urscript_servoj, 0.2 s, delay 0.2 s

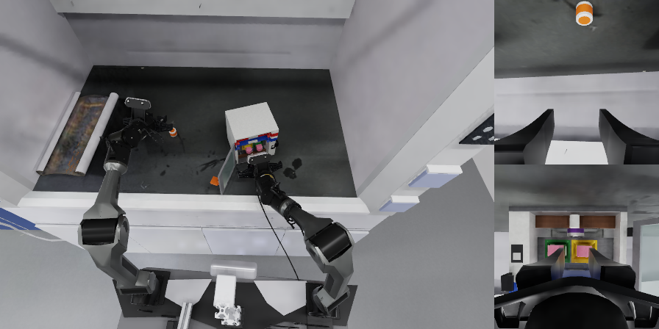R joints 37 106 -62 48 -22 -39, 455 -44 71, 88 28 -39, -31 95 -1, 29. L joints 7 101 -92 -22 32 26, 522 309 202, 84 -11 -53, 12 99 0, 46. Camera -86 -37 940, 51 2 -86, 6 -100 1
servoj([0.6418, 1.8528, -1.0770, 0.8427, -0.3768, -0.6773]) # right
rq_move(169) # right
servoj([0.1202, 1.7557, -1.6100, -0.3802, 0.5604, 0.4474]) # left
rq_move(118) # left

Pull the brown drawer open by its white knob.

servoj([0.6063, 1.8686, -1.1352, 1.1100, -0.2473, -0.9674]) # right
rq_move(170) # right
